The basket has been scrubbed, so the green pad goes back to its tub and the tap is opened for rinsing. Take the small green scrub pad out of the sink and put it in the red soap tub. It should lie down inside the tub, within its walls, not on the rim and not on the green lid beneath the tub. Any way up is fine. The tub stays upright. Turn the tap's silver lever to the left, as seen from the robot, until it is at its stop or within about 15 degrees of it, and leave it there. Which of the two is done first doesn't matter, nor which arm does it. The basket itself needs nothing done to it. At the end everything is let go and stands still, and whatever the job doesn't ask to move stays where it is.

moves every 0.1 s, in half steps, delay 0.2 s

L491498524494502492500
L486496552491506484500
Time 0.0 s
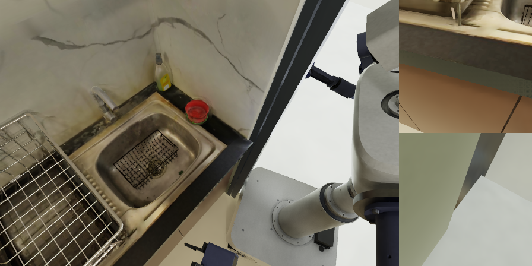C559 R552693450416539537528474592081e697688411 L481683246414537536539502592083e620680186

L471486587487510475500
L463486610481514467500
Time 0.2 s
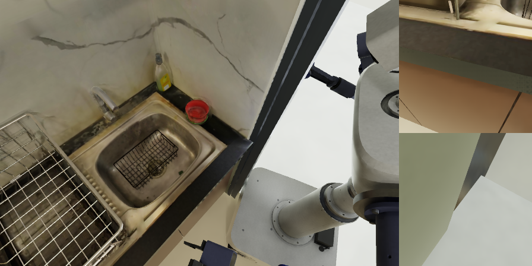C559 R552693450416539537528474592081e697688411 L480684248417542535540503592083e614684188

L454476625478516466500
L451480633478516464500
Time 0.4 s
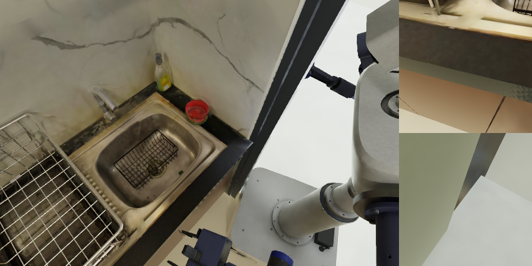C559 R552693450416539537528474592081e697688411 L477683258423554535544504590083e595692194

L451482637477516462500
L455490636475516463500
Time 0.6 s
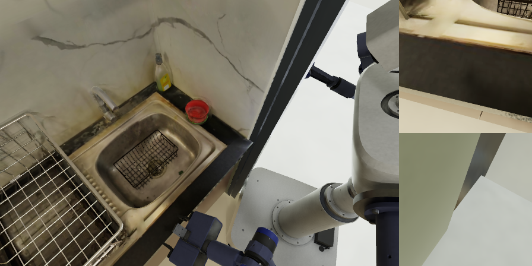C559 R552693450416539537528474592081e697688411 L472683270434567533549505587083e568697208

L455498636477516462500
L458508634476516460500
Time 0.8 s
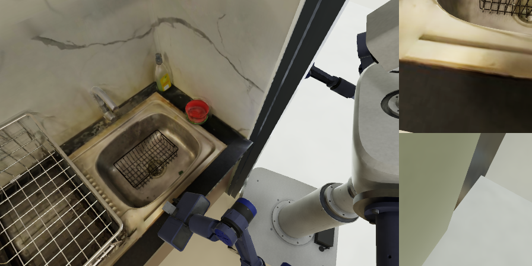C559 R552693450416539537528474592081e697688411 L467683283446579530555506583083e547693225

L460508627478514464500
L463510621478514466500
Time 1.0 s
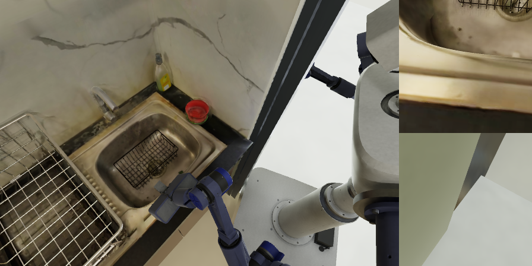C559 R552693450416539537528474592081e697688411 L463685297461589524560505580083e533685239

L474508595483512472500
L480502570487508481500
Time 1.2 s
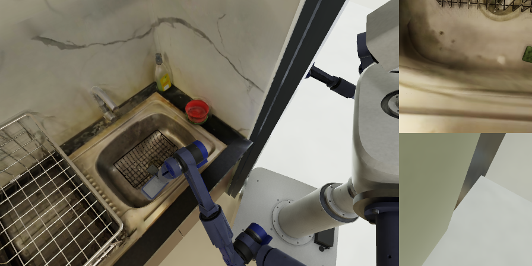C559 R552693450416539537528474592081e697688411 L458687310475595518565503576083e523676250

L490500537494504492500
L499496513
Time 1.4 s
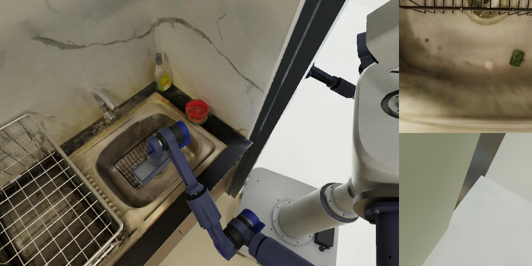C559 R552693450416539537528474592081e697688411 L456688318484598513568501574083e517667258

L504498505
L504500505
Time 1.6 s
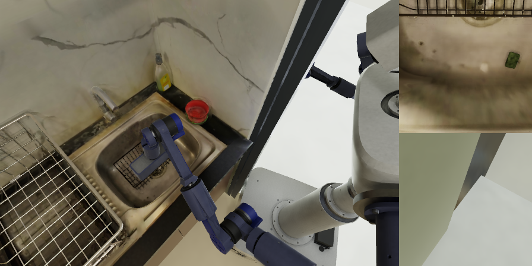C559 R552693450416539537528474592081e697688411 L454688321487598512568500573083e515663261

L503500503
L503498503
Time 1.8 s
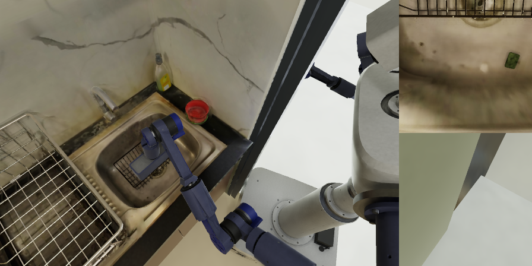C559 R552693450416539537528474592081e697688411 L455688321487598512569500573083e515663261

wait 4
L512514508497500497469
L523528514496502495469
L538544523492504492480
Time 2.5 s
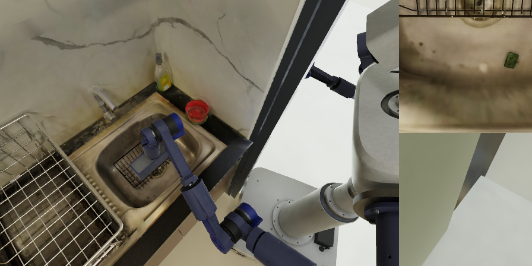C559 R552693450416539537528474592081e697688411 L455688322487598512569500573077e516663261

L550556528489504490494
L562570536487504486500
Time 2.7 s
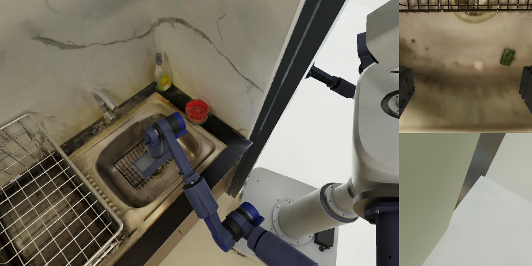C559 R552693450416539537528474592081e697688411 L458691323490599510569500572056e517664262

L568582540485506485500
L558588533488506488500
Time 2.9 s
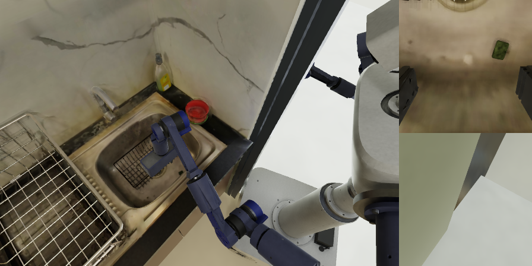C559 R552693450416539537528474592081e697688411 L464698326494600505570500571054e520664265

L544588525492504492500
L523576512496500495500
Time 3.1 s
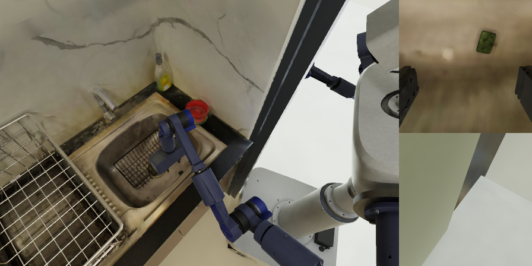C559 R552693450416539537528474592081e697688411 L471707331499600500572500569053e523665268

L509566500
L504544498
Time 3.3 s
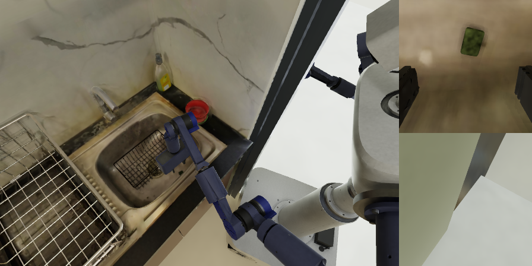C559 R552693450416539537528474592081e697688411 L474716333502600498573500569053e526666269

L501528497
L499512498e493502490
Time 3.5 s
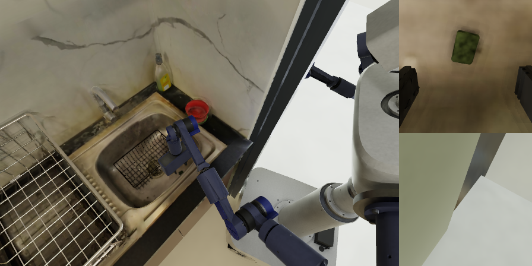C559 R552693450416539537528474592081e697688411 L476722333503600498572499569053e527667269

Le492500491
hold
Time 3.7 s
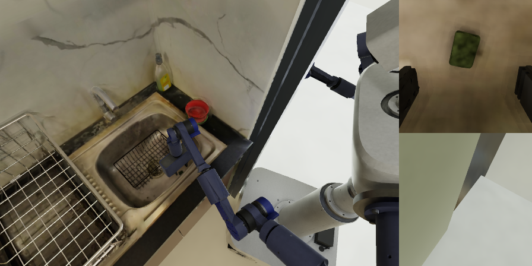C559 R552693450416539537528474592081e697688411 L476724333503600498572499569053e527667268

hold
hold
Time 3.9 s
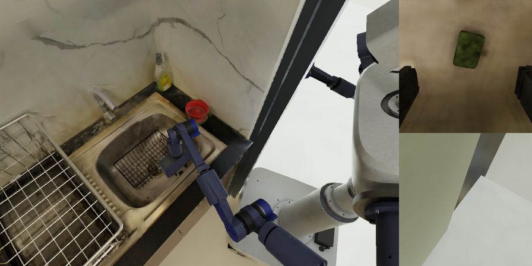C559 R552693450416539537528474592081e697688411 L475725333503600497572500569053e527667267

L501520502
L503540501
L502542499
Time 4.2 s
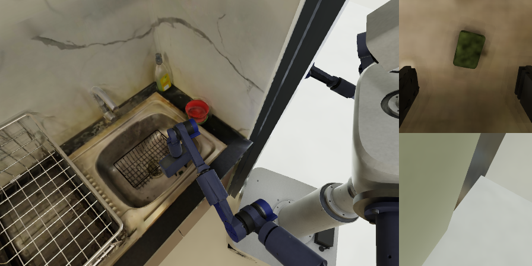C559 R552693450416539537528474592081e697688411 L475725333502600498572500569053e527667267

L502538499
L502530499
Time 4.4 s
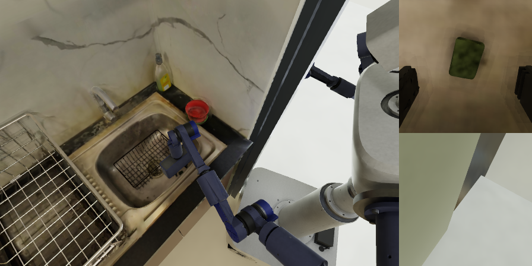C559 R552693450416539537528474592081e697688411 L476729333503600498572500569053e527668267

L502522499
L500518500
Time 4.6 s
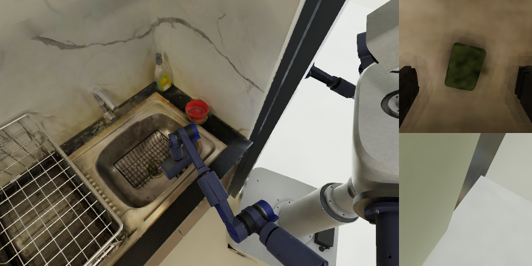C559 R552693450416539537528474592081e697688411 L476733333503600498572499569053e528668267

L500518500
L500510500500502500477
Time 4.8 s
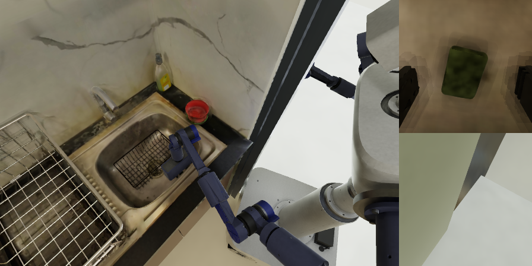C559 R552693450416539537528474592081e697688411 L476735333503600498572499569053e528669267

L500504500500502500477
L500500500500500500484
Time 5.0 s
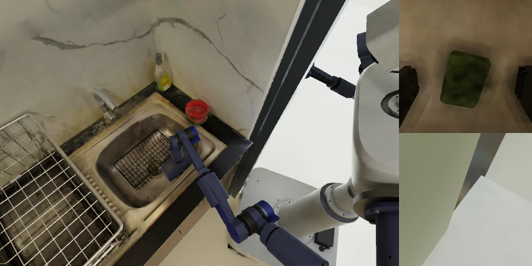C559 R552693450416539537528474592081e697688411 L476737333503600498572499569047e528669267

L500500500500500500492
L500500500500500500491
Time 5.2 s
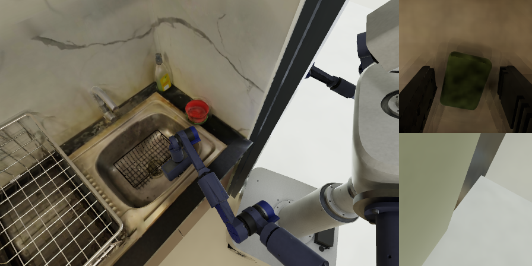C559 R552693450416539537528474592081e697688411 L476737333503600498573499569032e528669267

L500500500500500500493e490498493
L500500500500500500491e490498491
